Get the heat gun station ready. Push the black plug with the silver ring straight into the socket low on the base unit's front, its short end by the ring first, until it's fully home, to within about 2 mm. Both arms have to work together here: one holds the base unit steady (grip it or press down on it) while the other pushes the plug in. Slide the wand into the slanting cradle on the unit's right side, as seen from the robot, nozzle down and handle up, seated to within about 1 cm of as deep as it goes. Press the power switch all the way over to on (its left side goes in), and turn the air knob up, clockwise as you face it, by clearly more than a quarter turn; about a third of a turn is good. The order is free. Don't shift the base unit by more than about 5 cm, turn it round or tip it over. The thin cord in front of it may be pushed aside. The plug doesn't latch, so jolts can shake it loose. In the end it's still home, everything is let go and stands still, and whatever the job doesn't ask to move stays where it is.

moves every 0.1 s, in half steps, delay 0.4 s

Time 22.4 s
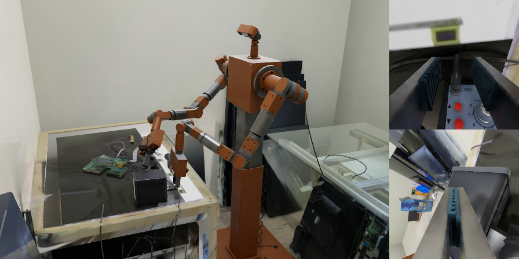C520 R441681628483560422445560558000e501655746 L476715638491600498530501405034e550672612

R519504647514464526500 L497504484530404522466
R518504651512462526540 L497504484537404522476
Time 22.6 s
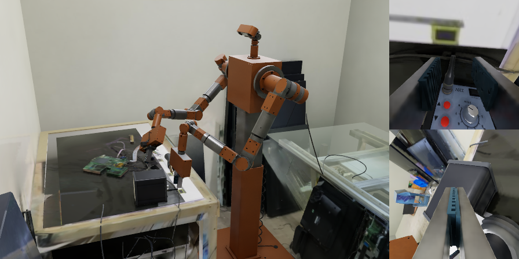C520 R443681641487563423434552554000e501662754 L477714636484599499554508416034e555676615

R518502651510462525540 L497504484541404521488
R517516647510462525540 L498506482546406519500
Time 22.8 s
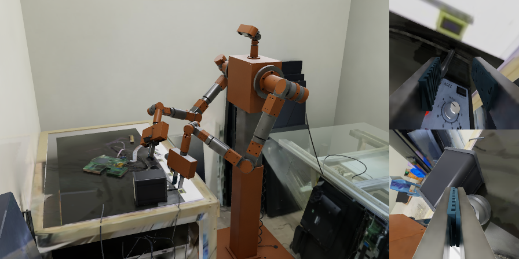C520 R445681651490565424425546548000e500667760 L476714635478598500572516433029e559679618

R521528650510460525540 L497506484550408520500e547520583
R521544650508460524532 L497508484555410518500e540512584
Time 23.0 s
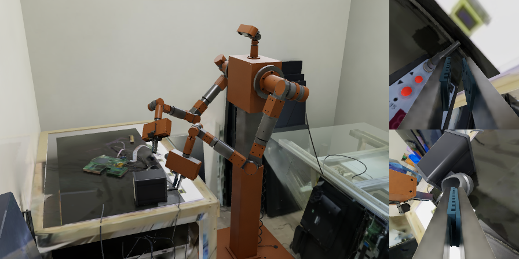C520 R448681667495568426415536538004e498672770 L475714633469595502589530466006e565684625

R519552647506460524520 L499512485560414517500
R518558634506464519507 L498512482560420515500
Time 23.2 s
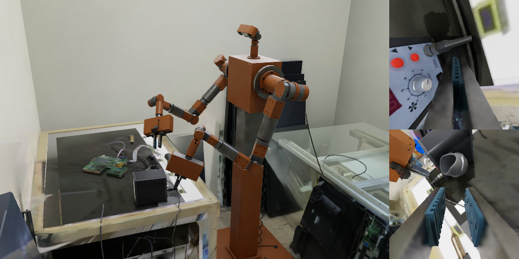C520 R450682683500570429407526526026e496675781 L474714631460592504592540505000e571687634

R517558619505468517500 L499512485561426513500
R512558589502476511500 L498508489551440512500
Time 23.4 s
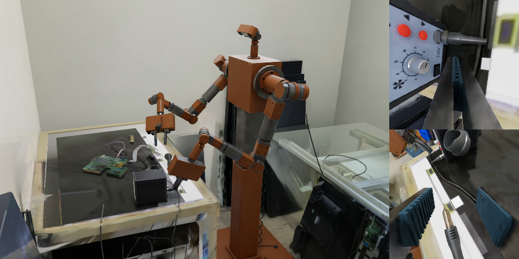C520 R453685699505572431402517511051e495678793 L474715629451587506580542544000e575689643

R509558565502484507500 L499510491542454509500e513496530
R505550534501492504500 L498508495528472506500e515504501
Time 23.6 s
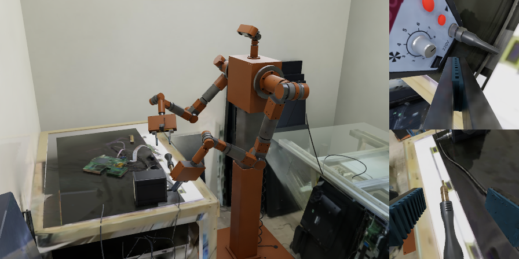C520 R456691713509574434400508496064e496681806 L473716626443582508558533575000e578689652

R503544514 L501506496516486504500
R502528505 L501504498508494501500
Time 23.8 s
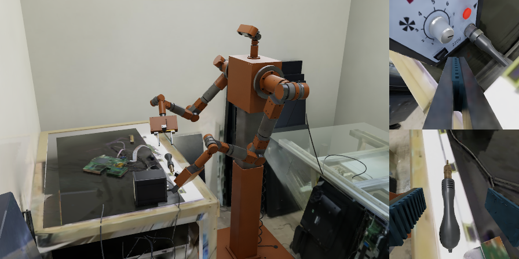C520 R457697725512576436401503485064e498682816 L473717624437577509535518592000e579688660

R502516501
R499506497 Le509506486
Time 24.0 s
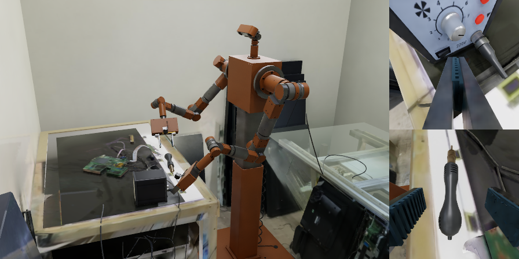C520 R458704731513576437402500480064e502683822 L472717624433573510518503598000e580688663

Le511506487
hold
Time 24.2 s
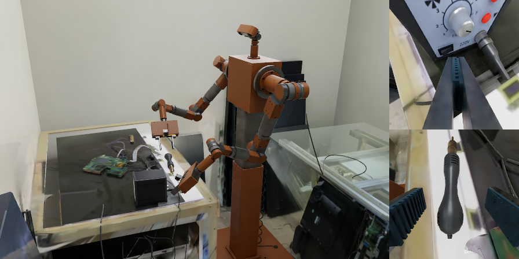C520 R458707731514576437402501480064e503684823 L472718623432573510516501599000e580688663

hold
hold
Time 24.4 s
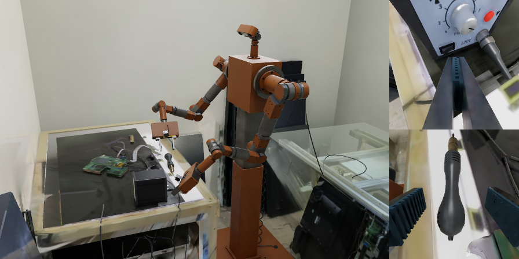C520 R458708732514576437402501480064e504684823 L472718623432573511515500599000e581688663

hold
R502504501500500500492 L496504499
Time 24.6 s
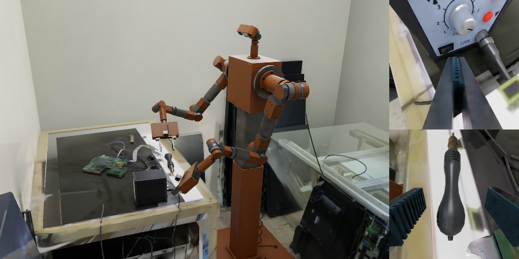C520 R458708732514576437402501480064e504684823 L472718624432573511515500599000e581688662

R504508499500500500492 L494508498
R507520492 L491514497501498498500
R511532487500502500500 L487518495
